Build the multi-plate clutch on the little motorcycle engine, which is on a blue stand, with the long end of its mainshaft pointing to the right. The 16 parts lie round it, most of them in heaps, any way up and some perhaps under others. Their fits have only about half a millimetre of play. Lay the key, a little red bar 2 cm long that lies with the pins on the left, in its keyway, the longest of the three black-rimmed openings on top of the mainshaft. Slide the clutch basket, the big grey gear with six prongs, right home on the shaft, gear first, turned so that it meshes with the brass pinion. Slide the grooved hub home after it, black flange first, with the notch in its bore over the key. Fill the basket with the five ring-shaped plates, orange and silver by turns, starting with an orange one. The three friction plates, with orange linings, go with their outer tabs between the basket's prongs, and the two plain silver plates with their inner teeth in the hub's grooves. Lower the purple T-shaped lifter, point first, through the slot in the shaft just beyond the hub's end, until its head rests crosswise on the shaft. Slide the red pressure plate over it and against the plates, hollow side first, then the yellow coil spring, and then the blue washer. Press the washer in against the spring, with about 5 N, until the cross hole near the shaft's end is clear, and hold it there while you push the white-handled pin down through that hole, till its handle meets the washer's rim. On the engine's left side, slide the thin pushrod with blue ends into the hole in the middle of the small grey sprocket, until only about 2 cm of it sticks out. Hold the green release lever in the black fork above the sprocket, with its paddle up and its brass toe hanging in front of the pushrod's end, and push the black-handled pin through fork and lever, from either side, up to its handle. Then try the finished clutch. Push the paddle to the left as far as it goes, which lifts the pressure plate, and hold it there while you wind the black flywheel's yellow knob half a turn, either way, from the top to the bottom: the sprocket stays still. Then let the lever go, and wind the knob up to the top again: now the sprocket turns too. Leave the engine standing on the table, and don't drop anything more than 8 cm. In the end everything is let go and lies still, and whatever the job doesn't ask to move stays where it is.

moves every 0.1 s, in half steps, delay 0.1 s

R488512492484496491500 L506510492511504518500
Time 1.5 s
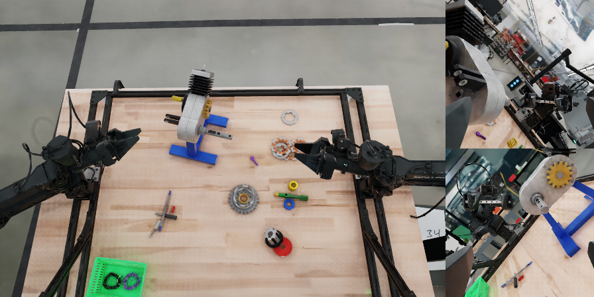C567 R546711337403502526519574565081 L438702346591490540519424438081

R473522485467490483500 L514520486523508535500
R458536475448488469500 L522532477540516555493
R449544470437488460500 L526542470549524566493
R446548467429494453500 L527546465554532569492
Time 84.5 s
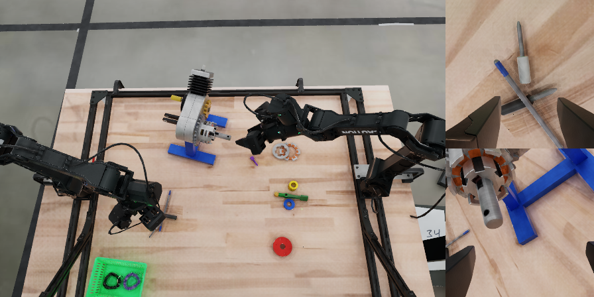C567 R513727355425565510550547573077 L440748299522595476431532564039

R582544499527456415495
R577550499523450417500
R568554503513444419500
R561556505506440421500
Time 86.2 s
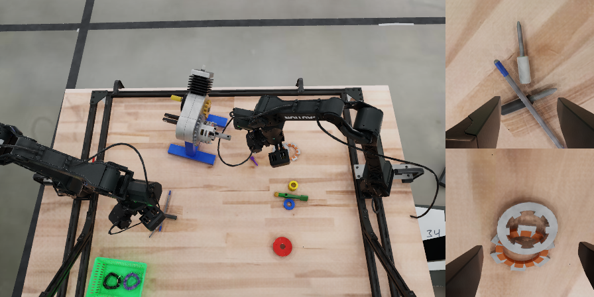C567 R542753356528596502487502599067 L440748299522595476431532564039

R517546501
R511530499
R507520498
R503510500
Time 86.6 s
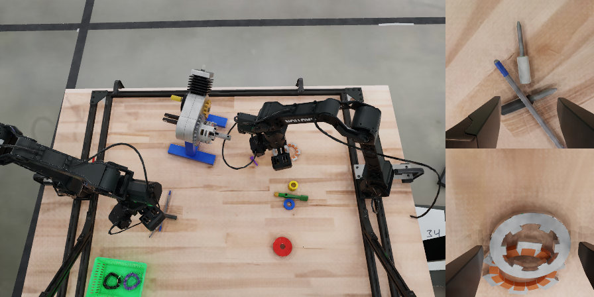C567 R544760356528596502487502599067 L440748299522595476431532564039

R503504500
R501500498498500499481
R501500498498500499481
R500500500500498500488
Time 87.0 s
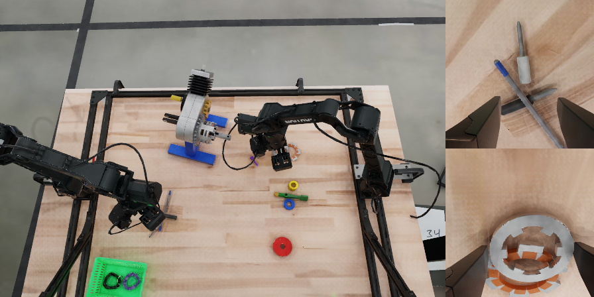C567 R545761356528596502487502599059 L440748299522595476431532564039

R500500500500498500491
R500500500500500500491
R500500500500500500491
hold
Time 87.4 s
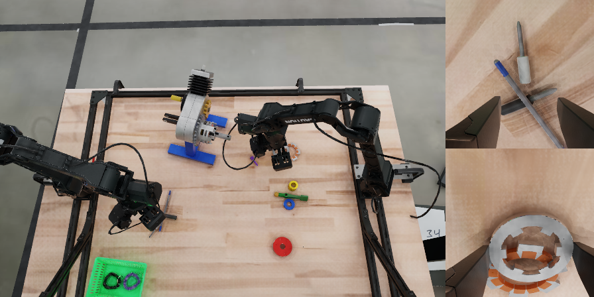C567 R545761356528596502487502599058 L440748299522595476431532564039

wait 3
R498474499500502503490
R496448499502502504490
R476436498511508528490
R457440495520512548490
R437446494523518569490
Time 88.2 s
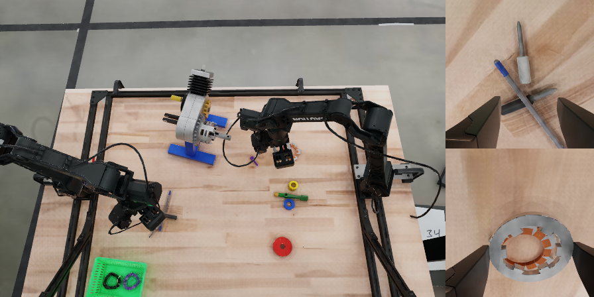C567 R543752356518598506489496599058 L440748299522595476431532564039

R430448493524518580490
R427448490520518588490
R427448490517516588490
R430446490511512588490
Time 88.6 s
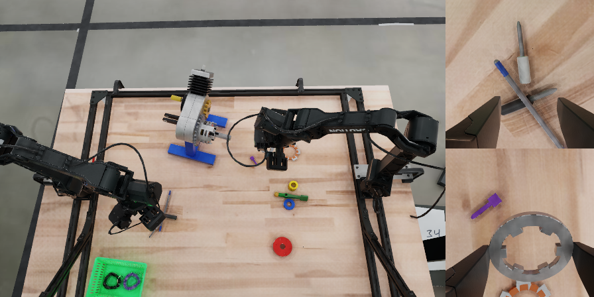C567 R529742354466591522509480598058 L440748299522595476431532564039

R430444490507510590490
R432442490503506592490
R432442487502504591490
R435446490498500582490
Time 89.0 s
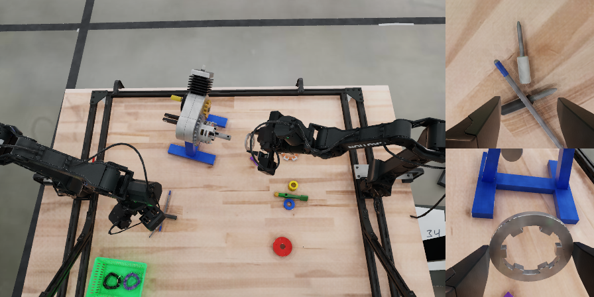C567 R515731352421553529527487595058 L440748299522595476431532564039

R434452491496496576490
R432470506498496546490
R429484513500498521490
R436496517
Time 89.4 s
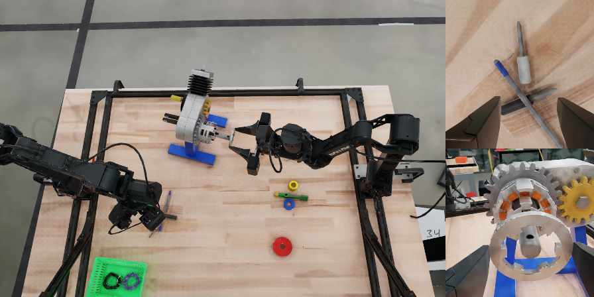C567 R501724352405515528529501596058 L440748299522595476431532564039

R447498516
R471496509
R492500504
hold
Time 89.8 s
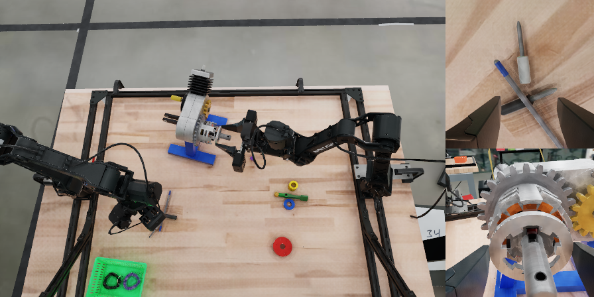C567 R492724355405515528529501596058 L440748299522595476431532564039

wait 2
R496502502
R493500505
R492500504
R492500504
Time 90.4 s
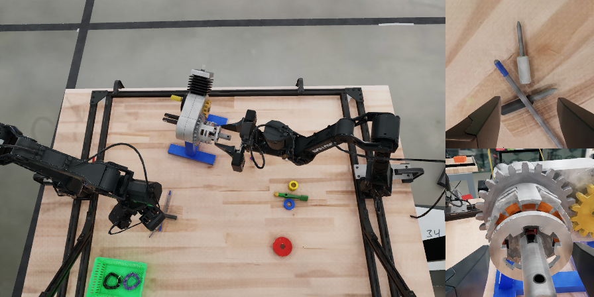C567 R491724355405515528529501596058 L440748299522595476431532564039

R493498502
R496500502
R496498499
R494500500
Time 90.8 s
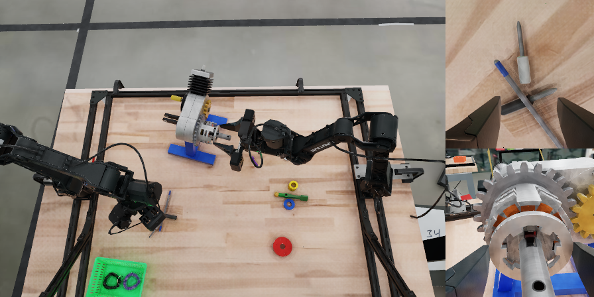C567 R490724356405515528529501596058 L440748299522595476431532564039

R494496500
R500500500
R500500500
hold
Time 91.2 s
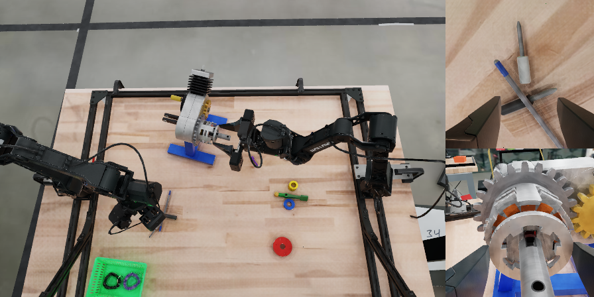C567 R490725356405515528529501596058 L440748299522595476431532564039

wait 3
R501498498
R504498498
R506502500
hold
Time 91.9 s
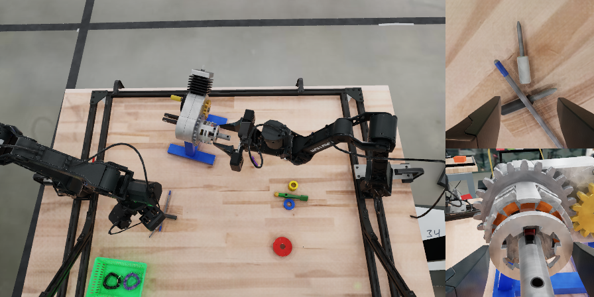C567 R491725356405515528529501596058 L440748299522595476431532564039

hold
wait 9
R500496500
R500496500503502500490
R497496500
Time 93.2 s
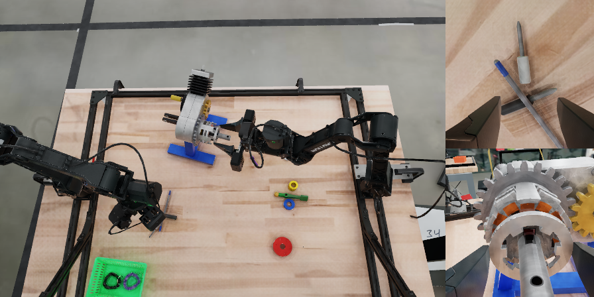C567 R491724355405515528529501596058 L440748299522595476431532564039

R496498499
R496500499
R496502502
R495500503
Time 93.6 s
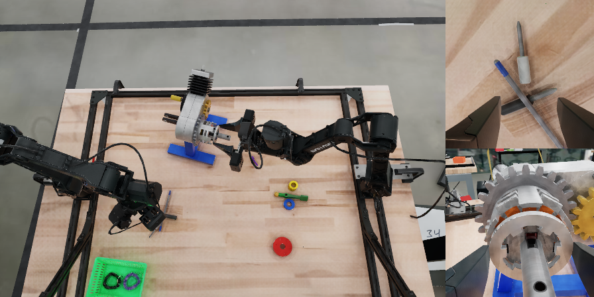C567 R490724355405514529529500596058 L440748299522595476431532564039

R494500500
R500500500
R500500500
hold
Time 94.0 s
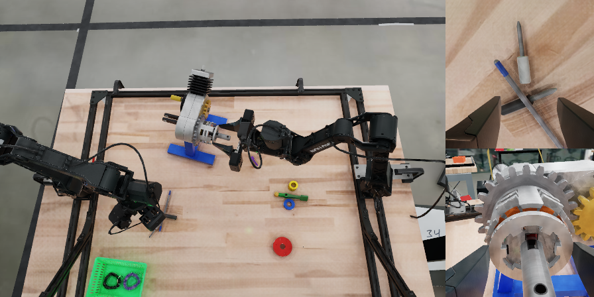C567 R490724355405514529529500596058 L440748299522595476431532564039

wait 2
R503502500
R505502497
R504502498
hold
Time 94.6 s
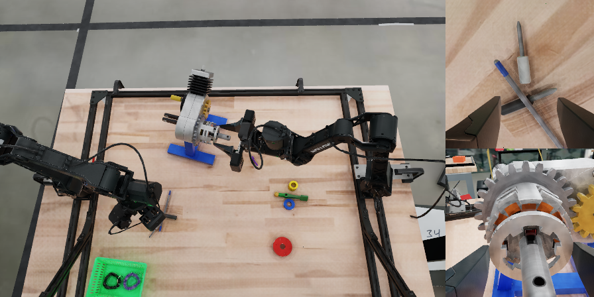C567 R491724355405515529529500596058 L440748299522595476431532564039

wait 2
R500498500
R500496500502500501490
R497496500
R496498502
R496500502
R496500502
